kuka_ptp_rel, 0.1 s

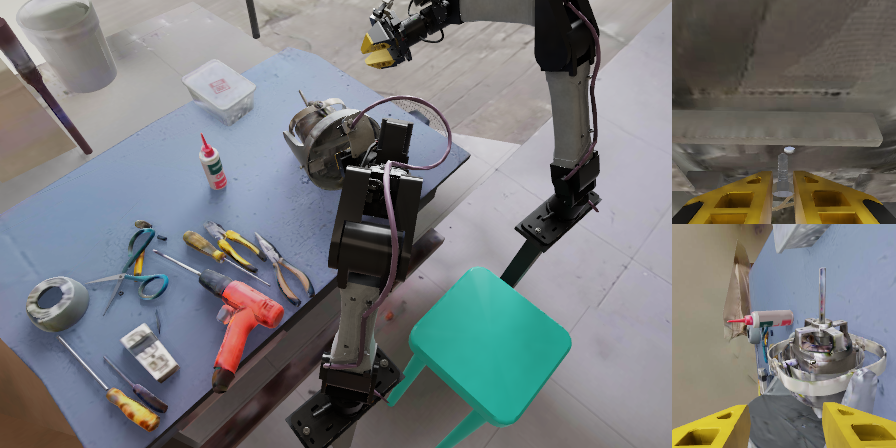R joints -2 122 98 -25 -62 38, 509 -176 184, 33 87 -36, -3 -37 -93, 35. L joints -52 106 59 8 -36 -25, 365 7 103, 85 -12 -50, -15 -99 -1, 10. Camera -120 439 840, 41 -35 -84, -63 -77 1

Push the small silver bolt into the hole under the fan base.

R: GRIP(34.6)
L: PTP_REL {A1 0.04, A2 -0.03, A3 0.03, A4 -0.02, A5 0.07, A6 0.06}
L: GRIP(0.0)
